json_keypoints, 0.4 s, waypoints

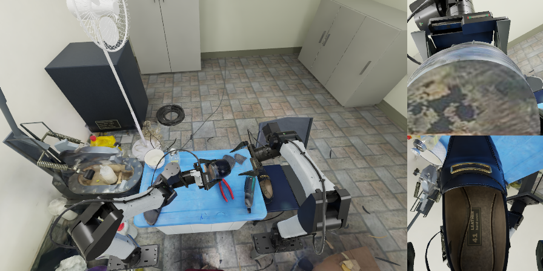R 268 -157 453, 6 84 -54, -86 -23 -45, 97. L 239 -66 452, 16 -99 3, -83 -15 -54, 79. Camera -110 9 1090, 65 -4 -76, -9 -100 -2
{"right": {"points": [261.1, -258.2, 517.4, 318.5, -143.8, 479.1, 217.0, -170.8, 426.5]}, "left": {"points": [219.4, 52.7, 449.3, 198.0, -73.1, 425.9, 279.8, -58.2, 479.0]}}

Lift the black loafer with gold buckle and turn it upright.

{"right": {"points": [273.6, -253.4, 517.9, 326.0, -134.4, 486.6, 223.2, -161.3, 434.9]}, "left": {"points": [227.9, 59.7, 456.5, 222.2, -63.5, 450.3, 272.9, -53.2, 478.6]}}
